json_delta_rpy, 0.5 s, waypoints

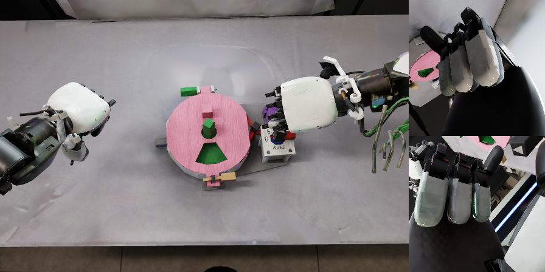R 430 -150 146, -18 16 -97, 6 -98 -18, 37, tips 32 101 74, 36 42 79, 25 72 2, 41 69 -11, 56 66 -23. L 385 256 153, -25 -26 -93, 91 -38 -14, 27, tips 29 -100 74, 32 -51 80, 11 -76 7, 25 -76 -5, 41 -76 -18. Camera 149 -4 856, 33 4 -94, 1 -100 -3

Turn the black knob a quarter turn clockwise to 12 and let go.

{"right": {"position": {"x": -12.6, "y": 12.8, "z": -22.8}, "rotation": {"roll": -0.1, "pitch": 0.2, "yaw": -0.3}, "grip": 0.46, "thumb": {"thumb_x": 0.0, "thumb_y": -0.5, "thumb_z": -0.1}, "index": {"index_x": 0.0, "index_y": 0.4, "index_z": -0.1}, "middle": {"middle_x": 0.0, "middle_y": 0.0, "middle_z": -0.1}}, "left": {"position": {"x": 0.0, "y": -0.1, "z": 0.0}, "grip": 0.36, "thumb": {"thumb_x": 0.1, "thumb_y": 0.5, "thumb_z": -0.1}, "index": {"index_x": 0.0, "index_y": -0.7, "index_z": -0.3}}}
